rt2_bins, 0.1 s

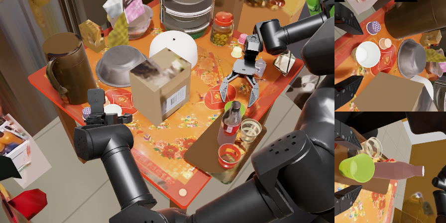R 293 -119 88, -36 79 -50, 91 42 0, 87. L 610 220 86, 49 -51 -71, -72 -70 0, 98. Camera 37 586 921, 40 -48 -78, -76 -65 0

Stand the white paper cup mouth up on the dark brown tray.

0 128 118 135 128 128 128 49 132 123 122 128 128 128 22
